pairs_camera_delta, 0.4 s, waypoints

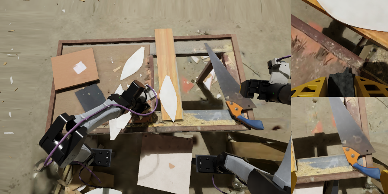R 408 -30 633, 3 -17 98, 100 8 -1, 93. L 1 34 887, 48 6 87, 54 76 -35, 28. Camera 898, 0 -30 -95

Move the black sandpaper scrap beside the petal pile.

R: position x=+0 y=+0 z=+0 | L: position x=-9 y=-14 z=-11 rotation rx=-9.0 ry=-16.4 rz=-13.0 grip=-5
